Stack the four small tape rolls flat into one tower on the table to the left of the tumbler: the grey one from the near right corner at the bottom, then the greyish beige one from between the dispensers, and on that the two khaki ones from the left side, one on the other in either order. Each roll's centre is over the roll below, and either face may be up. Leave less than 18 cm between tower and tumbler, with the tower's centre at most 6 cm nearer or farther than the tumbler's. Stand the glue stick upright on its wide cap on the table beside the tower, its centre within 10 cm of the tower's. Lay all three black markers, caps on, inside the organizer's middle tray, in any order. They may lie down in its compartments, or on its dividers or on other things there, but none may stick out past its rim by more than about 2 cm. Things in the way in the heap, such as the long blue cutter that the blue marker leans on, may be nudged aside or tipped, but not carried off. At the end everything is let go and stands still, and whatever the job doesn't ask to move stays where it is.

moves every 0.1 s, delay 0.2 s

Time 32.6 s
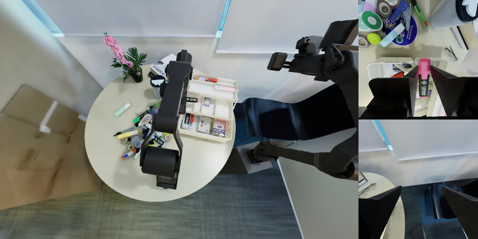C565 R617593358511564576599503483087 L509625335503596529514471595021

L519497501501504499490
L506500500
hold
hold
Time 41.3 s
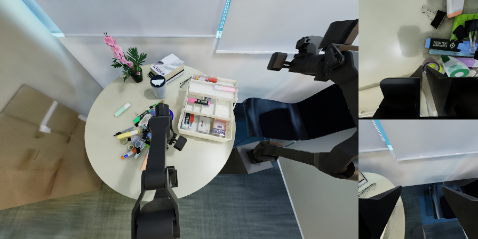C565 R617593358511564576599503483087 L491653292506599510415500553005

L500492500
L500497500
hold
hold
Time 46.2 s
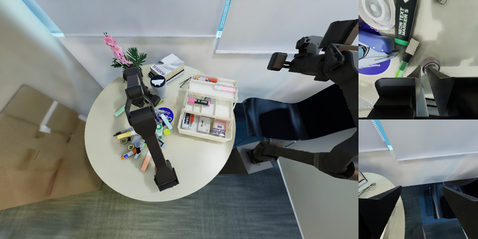C565 R617593358511564576599503483087 L457660354506599510415500553012

L500490500
L500487500
L500485500
L500489500
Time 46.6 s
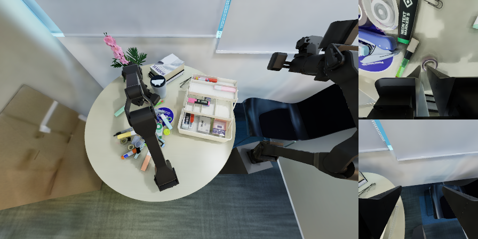C565 R617593358511564576599503483087 L457657354506599510415500553012

L500489500500500500520
L500489500500500500520
L499492500501500500509
L500497500
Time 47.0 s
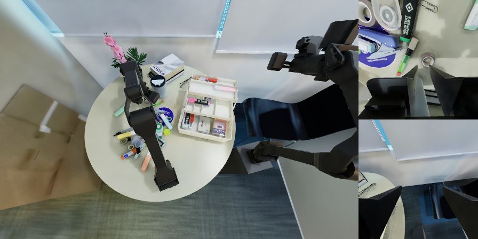C565 R617593358511564576599503483087 L457652354506599510415500553029

hold
hold
hold
hold
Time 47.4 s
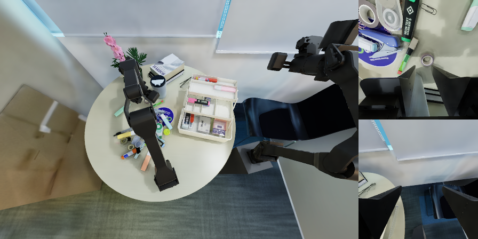C565 R617593358511564576599503483087 L457651354506599510415500553033

L501499500500501500500
L502497497500504500500
L504495491500507501500
L506491486501511502500
L508489481501514502500
L509487477501517502500
L511487473501520502500
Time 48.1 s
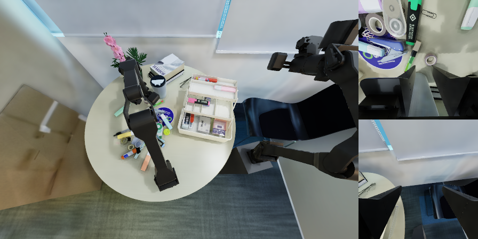C565 R617593358511564576599503483087 L459648350506599510421499562033

L513488469501522502500
L515489466502523503500
L516491462502525503500
L518493459502527503500
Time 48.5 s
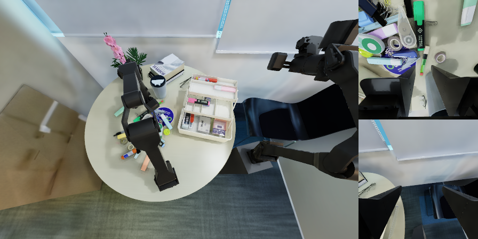C565 R617593358511564576599503483087 L463642339507599511442495581033

L518495457502528503500
L518499455502528503500
L518503455502527503500
L517506456503527503500
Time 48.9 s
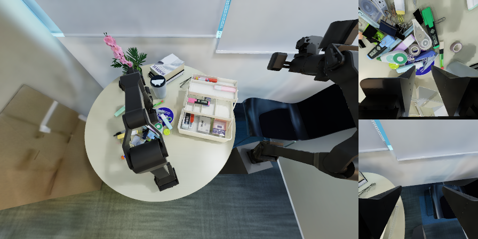C565 R617593358511564576599503483087 L470639322508599511475491597033

L517508458503527504500
L516511459503526504500
L515514461502524503500
L514515465503523503500
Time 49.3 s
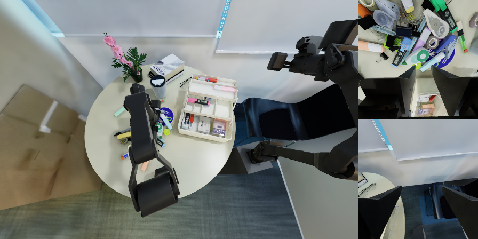C565 R617593358511564576599503483087 L477641305509599512513486598033

L512515468502521503500
L511515472502519502500
L509513477502516502500
L507512481501513502500
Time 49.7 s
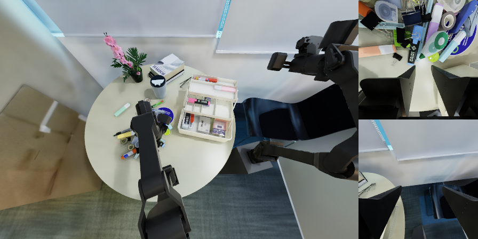C565 R617593358511564576599503483087 L482647290509599513543484589033

L504509487501509502500
L503506493501505501500
L501502497
hold
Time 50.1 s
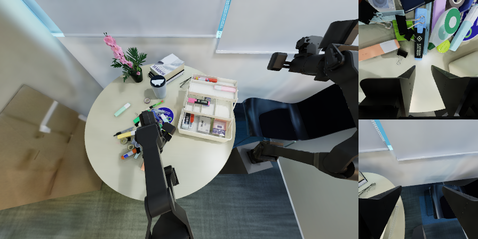C565 R617593358511564576599503483087 L485651284510599513557483581033

hold
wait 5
L499504498500503500500
L498506497500506500500
L499511498500505500500
